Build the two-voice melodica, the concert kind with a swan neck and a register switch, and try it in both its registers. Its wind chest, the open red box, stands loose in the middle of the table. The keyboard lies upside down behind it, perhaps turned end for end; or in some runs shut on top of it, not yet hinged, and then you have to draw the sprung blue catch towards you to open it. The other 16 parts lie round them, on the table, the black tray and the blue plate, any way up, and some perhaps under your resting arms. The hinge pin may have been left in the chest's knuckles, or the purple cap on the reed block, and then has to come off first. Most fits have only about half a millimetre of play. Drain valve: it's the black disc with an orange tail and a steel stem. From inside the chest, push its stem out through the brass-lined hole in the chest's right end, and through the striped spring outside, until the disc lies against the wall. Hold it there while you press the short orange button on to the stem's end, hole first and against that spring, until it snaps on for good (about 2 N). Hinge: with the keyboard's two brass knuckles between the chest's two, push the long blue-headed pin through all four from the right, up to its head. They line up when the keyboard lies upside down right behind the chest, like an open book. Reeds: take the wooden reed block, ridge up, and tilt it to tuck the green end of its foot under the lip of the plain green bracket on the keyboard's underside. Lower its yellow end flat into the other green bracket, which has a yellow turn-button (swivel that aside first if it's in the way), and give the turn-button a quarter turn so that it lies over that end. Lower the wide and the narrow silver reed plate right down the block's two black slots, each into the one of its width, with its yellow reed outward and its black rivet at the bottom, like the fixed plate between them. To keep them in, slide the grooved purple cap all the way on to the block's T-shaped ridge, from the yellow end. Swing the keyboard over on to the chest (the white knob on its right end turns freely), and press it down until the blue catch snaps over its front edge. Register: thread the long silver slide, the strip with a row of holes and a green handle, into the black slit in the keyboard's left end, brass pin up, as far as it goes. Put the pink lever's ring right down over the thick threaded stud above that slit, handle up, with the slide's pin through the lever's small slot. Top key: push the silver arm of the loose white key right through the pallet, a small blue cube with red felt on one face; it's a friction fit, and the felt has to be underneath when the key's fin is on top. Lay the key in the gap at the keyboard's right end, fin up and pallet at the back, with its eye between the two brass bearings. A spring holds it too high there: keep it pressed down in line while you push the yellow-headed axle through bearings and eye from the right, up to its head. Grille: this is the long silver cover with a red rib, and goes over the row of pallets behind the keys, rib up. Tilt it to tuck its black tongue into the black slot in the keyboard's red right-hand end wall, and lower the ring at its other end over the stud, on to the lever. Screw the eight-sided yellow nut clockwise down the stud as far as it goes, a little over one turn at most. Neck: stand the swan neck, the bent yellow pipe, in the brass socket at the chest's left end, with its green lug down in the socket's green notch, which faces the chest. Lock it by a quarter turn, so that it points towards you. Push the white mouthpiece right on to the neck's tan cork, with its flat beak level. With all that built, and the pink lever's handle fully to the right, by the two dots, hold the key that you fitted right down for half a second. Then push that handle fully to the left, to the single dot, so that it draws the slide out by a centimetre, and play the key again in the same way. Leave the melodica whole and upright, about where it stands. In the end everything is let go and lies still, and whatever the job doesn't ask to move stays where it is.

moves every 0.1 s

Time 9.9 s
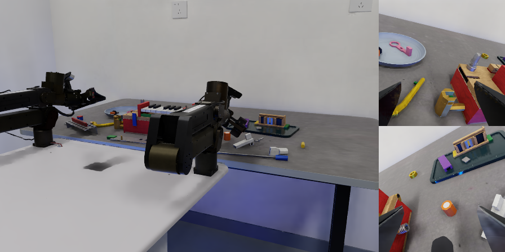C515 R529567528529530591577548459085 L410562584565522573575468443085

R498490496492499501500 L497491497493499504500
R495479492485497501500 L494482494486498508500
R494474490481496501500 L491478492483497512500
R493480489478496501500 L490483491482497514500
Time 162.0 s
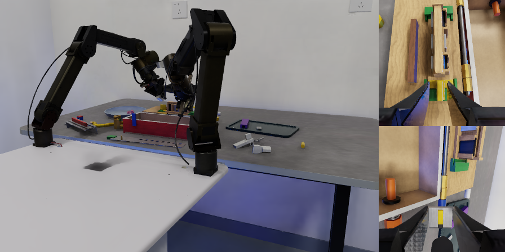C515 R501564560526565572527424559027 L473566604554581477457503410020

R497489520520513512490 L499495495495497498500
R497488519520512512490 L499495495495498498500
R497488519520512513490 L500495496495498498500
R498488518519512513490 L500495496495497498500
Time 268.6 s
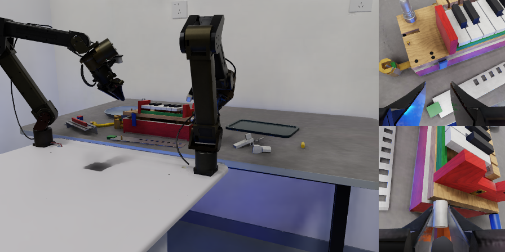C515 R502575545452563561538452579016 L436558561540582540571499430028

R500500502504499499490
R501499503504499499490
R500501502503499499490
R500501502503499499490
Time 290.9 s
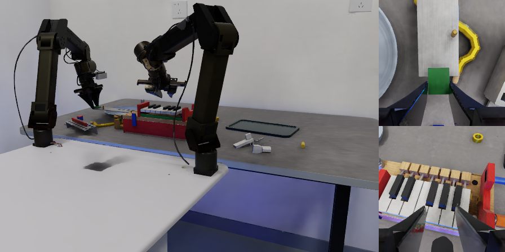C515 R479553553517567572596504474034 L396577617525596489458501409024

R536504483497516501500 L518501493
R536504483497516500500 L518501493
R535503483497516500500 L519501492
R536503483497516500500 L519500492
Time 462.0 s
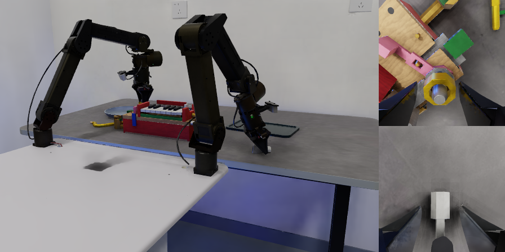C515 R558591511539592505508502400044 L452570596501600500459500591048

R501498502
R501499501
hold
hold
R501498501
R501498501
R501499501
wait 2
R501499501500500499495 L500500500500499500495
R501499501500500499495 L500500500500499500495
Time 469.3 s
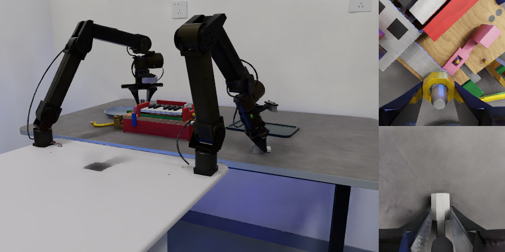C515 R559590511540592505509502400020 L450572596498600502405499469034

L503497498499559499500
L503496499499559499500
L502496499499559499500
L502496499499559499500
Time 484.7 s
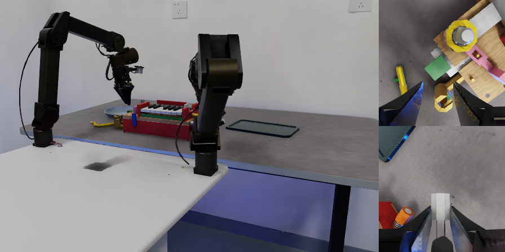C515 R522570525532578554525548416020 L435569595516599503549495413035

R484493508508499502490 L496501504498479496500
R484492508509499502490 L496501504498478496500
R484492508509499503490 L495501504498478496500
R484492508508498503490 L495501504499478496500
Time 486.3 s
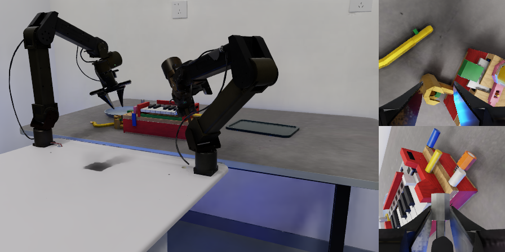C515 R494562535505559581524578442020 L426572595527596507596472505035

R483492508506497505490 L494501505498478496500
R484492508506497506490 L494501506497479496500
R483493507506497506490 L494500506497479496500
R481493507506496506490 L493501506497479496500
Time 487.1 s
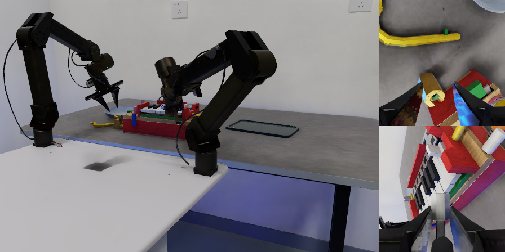C515 R482558540490548587518587454020 L421574595533594511576467556035

R481492507505495507490 L493501505497478496500
R481492507505495507490 L493501505497479496500
R480493506505495507490 L493501506497479496500
R481492506504494507490 L493501506497479496500
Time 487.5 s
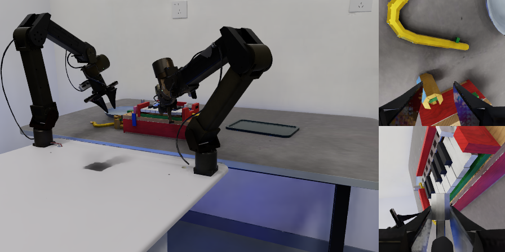C515 R475557543482542589513590460020 L419575596535593513556468576035

R481491506504494508490 L492501505496479495500
R481492507504494508490 L492501505496479495500
R481492507505495507490 L492501505496479496500
R482492506504495507490 L493501505496479496500
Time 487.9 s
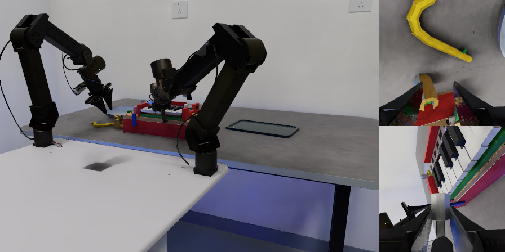C515 R469555545473537589508593464020 L416576596537591516532471590035

R482491506504495508490 L492501505496479495500
R481491506504494508490 L492501505496480495500
R481490506504494508490 L492501505496480495500
R481490506504494508490 L492501505496479495500
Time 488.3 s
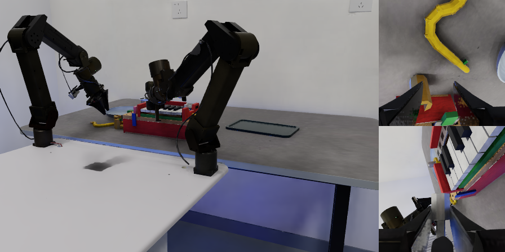C515 R463553547464531588502594467020 L414577596540590518506477597035

R482490506504494508490 L492501505496479495500
R482491505504494508490 L492501505495479495500
R482490505503494508490 L492501505495480495500
R482490505503494508490 L491501504495480495500
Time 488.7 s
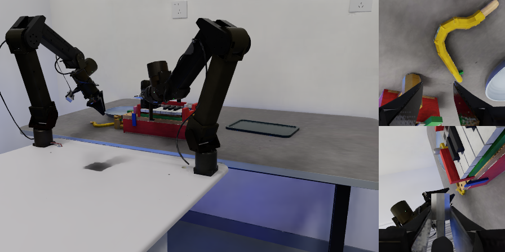C515 R457552550456526586496595470020 L411577597541589521480486597035

R483491505503494508490 L491502504495480495500
R489493503503496505490 L494501504498487497500
R490492503502496505490 L495500504498488497500
R489493503502496505490 L495500504498487497500
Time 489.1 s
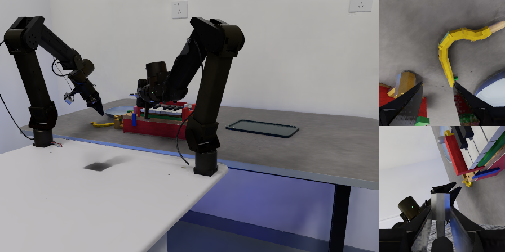C515 R453550551451522585492595471020 L409578597542587524462493592035

R488494502502496505490 L494501503497487497500
R492495501502497503490 L496500503499492498500
R493494501502497503490 L496500504499493499500
R492495501501497504490 L495500504499492498500
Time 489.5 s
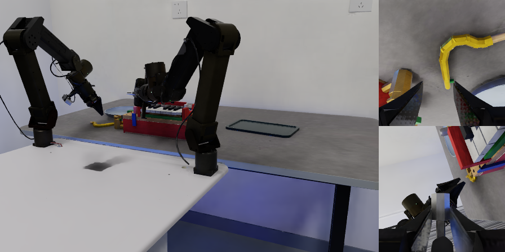C515 R450550552448519583489595472020 L408578597543587525452498588035

R491495502501496504490 L495501503498490498500
R491495502502496504490 L495501503498490498500
R493495501502497503490 L496500503499493499500
R495496500501498502490 L497499503500496500500
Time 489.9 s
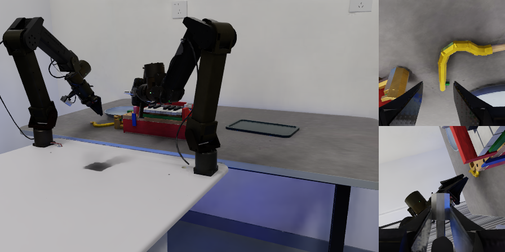C515 R448549553445517582487595472020 L407579597543586526444503583035

R497496500 L498499503
R498498499 L498500503
R498499499 L498500503
R498499499 L498499503
R498499499 L498499503
R498499499 L498499502
R498499499 L498499502
R498499499 L498500502
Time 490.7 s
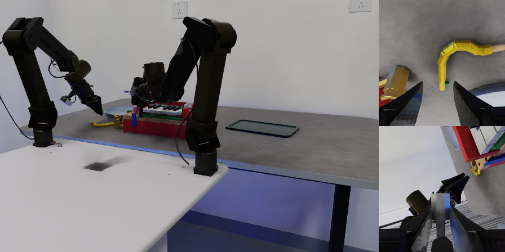C515 R448548553445516582486595472020 L407578597543586526443503582035

L498500502
L498500502
L498500503
L498500503
L498500502
L498499503
L498499503
L502508506
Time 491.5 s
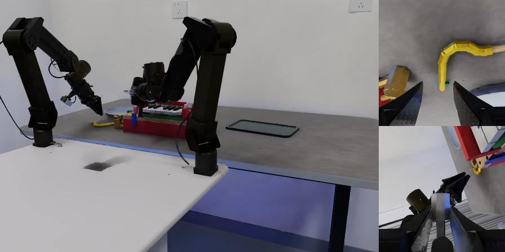C515 R447548553444516581486595472020 L407579598543586526443503582035

L506517509502500501500
L504513508
L504510509503499501500
L504512510503499501500
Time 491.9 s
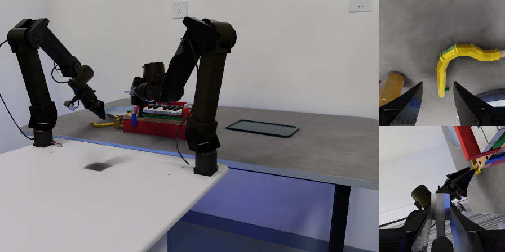C515 R447548553444516581486595472020 L409585599544586526444503583035

L503513509
L502510508503499501500
L501508507
L501508506
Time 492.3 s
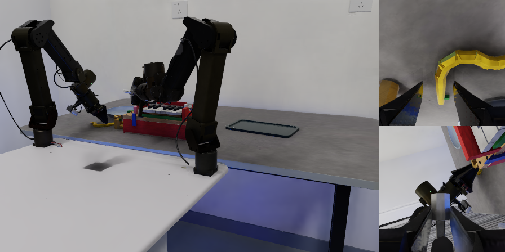C515 R447548553444516581486595472020 L411589601544585527444503582035

L500504505
L499504505
L499506505
L500508505
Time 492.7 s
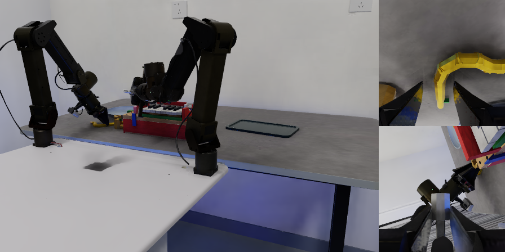C515 R447548553444516581486595472020 L412591601544585527443503582035

L500506505
L499503505
L498501504
L497501503
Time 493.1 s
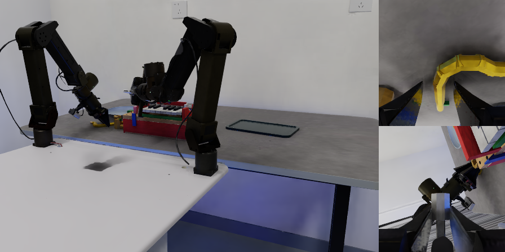C515 R447548553444516581486595472020 L412592602545585528443503582035

L497501503
L498501503
L498501502
L497501503
L497501503
L497501502
L497501502
L497501502
L497501502
L497501502
L497501502
L498501502
L498501501
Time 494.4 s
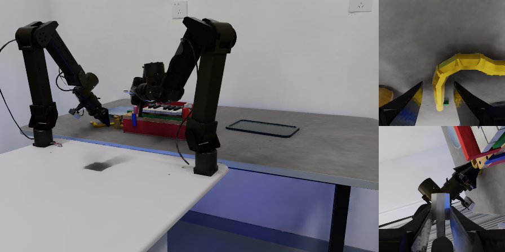C515 R447548553444516581486595472020 L412592602544585528443502582035

L498501501
L498501501
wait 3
L499501500500500501466
L499501500500500501466
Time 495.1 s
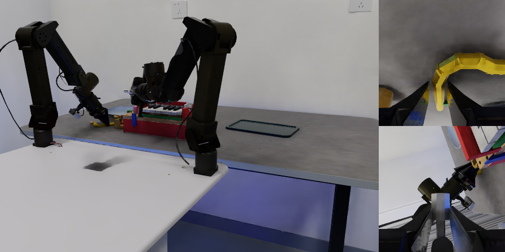C515 R447548553444516581486595472020 L413592602544585528444501583016

L499501500500500501481
L498501500500500501489
L498501500500500501489
L499501500500500501489
hold
hold
L498501500
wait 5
L499490500
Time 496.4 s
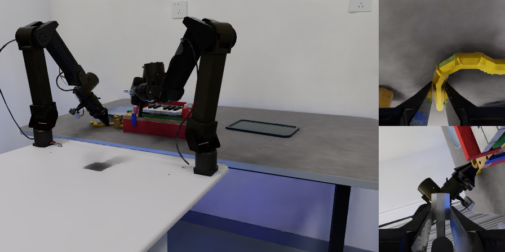C515 R447548553444516581486595472020 L412592602543586529444501583013

L499478500
L503468499501502499490
L506465499502504498490
L507460496505509501490
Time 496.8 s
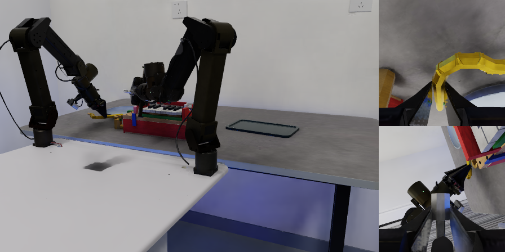C515 R447548553444516581486595472020 L411581603539587530444497583013

L508454495508514503490
L509453494509517505490
L508457493510518506490
L508464493510518506490
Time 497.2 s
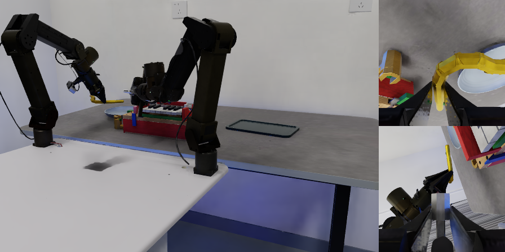C515 R447548553444516581486595472020 L412565601537587533462481590013

L508469494510518506490
L508475495511518506490
L508478495512517506490
L508481496512517506490
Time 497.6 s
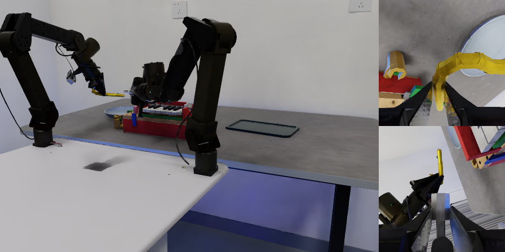C515 R447548553444516581486595472020 L413558599534586537483467593013

L509482497512518506490
L509484497512518507490
L509486497512518507490
L508488497512517506490
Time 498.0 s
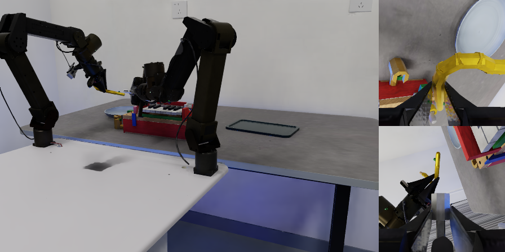C515 R447548553444516581486595472020 L414554598532585542507454588013

L509488497512517506490
L509490497512518506490
L509492498513518507490
L509493498513517507490
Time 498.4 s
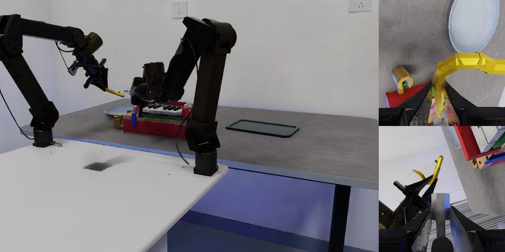C515 R447548553444516581486595472020 L415553596530583546531445578013

L510493498513517507490
L510492498513517506490
L510492498513517506490
L510492498513517507490
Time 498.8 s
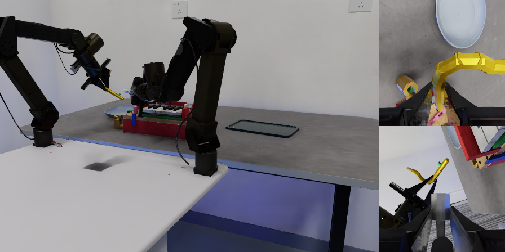C515 R447548553444516581486595472020 L416553595530580552552441562013

L510492498513517507490
L509492498513516507490
L510491498513516507490
L510491498514516508490
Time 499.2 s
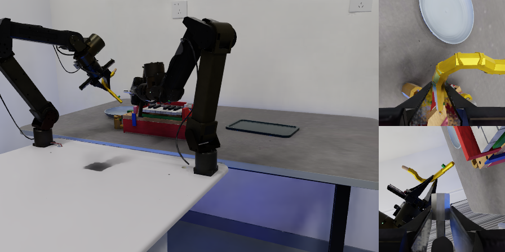C515 R447548553444516581486595472020 L418553594529577557570442542013

L510491498514516508490
L510492498513516508490
L510491498513516507490
L510491498513516507490
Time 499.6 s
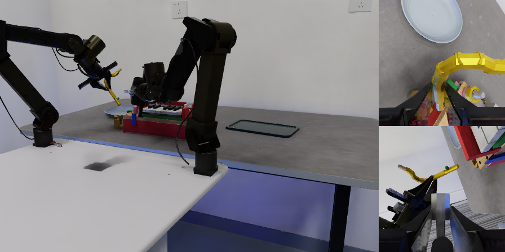C515 R447548553444516581486595472020 L419552592530572562584449520013

L510491498514515508490
L511491497514515508490
L511491497514515508490
L511491497513515508490
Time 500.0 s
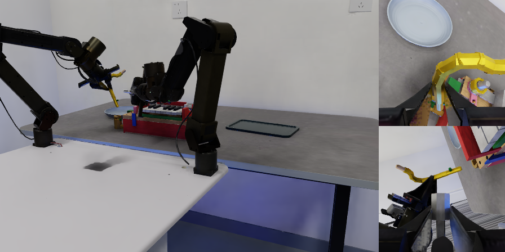C515 R447548553444516581486595472020 L420552591530567568592461497013

L510491497513514508490
L510492497514514508490
L511492497514514508490
L511493497514514508490
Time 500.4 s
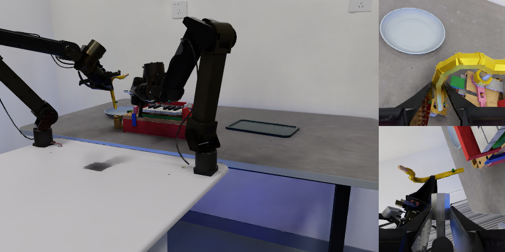C515 R447548553444516581486595472020 L422553590531561573595479477013

L511493496514514508490
L511495496513513508490
L512496496513513508490
L510498497509509504490
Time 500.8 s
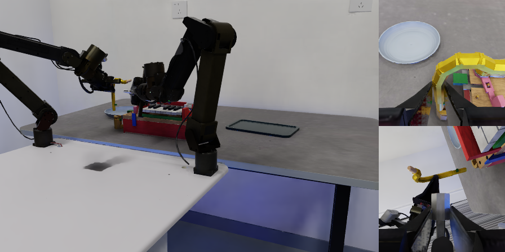C515 R447548553444516581486595472020 L423554588533555577592498462013

L508498499505505499490
L508499500503503496490
L508499499502503495490
L508499499501503495490
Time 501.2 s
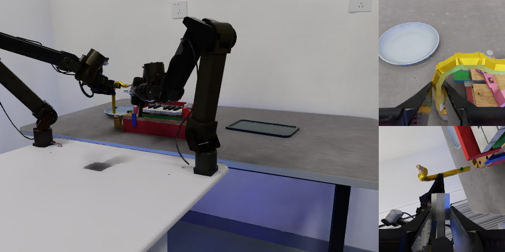C515 R447548553444516581486595472020 L423557588533554578591502460013

L508498499501503495490
L509495499501503495490
L509493499500503495490
L508493498500502495490
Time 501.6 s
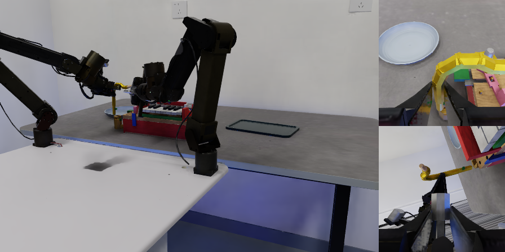C515 R447548553444516581486595472020 L423558588533554578591503459013

L508493498500502495490
L508492499500502495490
L507492499500502495490
L508492499500502495490
L508492498500502495490
L508492498500502495490
L507492499501502495490
L508491499501502494490
L508491499500502494490
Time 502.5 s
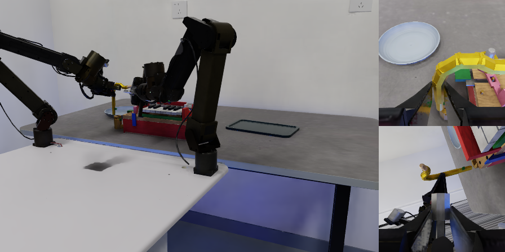C515 R447548553444516581486595472020 L423558588532554578592503460013

L508492499500502494490
L508493499500503495490
L510492498500503494490
L513491498500504492490
L514490499500504491490
L515491498500505491490
